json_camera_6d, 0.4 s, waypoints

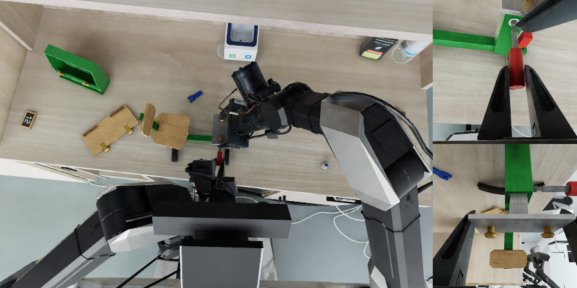R 15 -34 739, -50 17 85, -7 97 -23, 76. L 6 45 750, 18 -72 67, 97 0 -26, 12. Camera 830, 0 -23 -97
{"right": {"position": [0.015, -0.034, 0.739], "rotation": [0.863, 0.171, 0.475, -0.067, 0.971, -0.229], "gripper": 0.076}, "left": {"position": [0.006, 0.045, 0.750], "rotation": [-0.190, -0.689, -0.699, 0.965, -0.001, -0.262], "gripper": 0.012}}

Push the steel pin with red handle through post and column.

{"right": {"position": [0.015, -0.035, 0.739], "rotation": [0.862, 0.173, 0.475, -0.069, 0.971, -0.229], "gripper": 0.035}, "left": {"position": [0.007, 0.033, 0.754], "rotation": [-0.186, -0.692, -0.698, 0.967, -0.001, -0.256], "gripper": 0.000}}
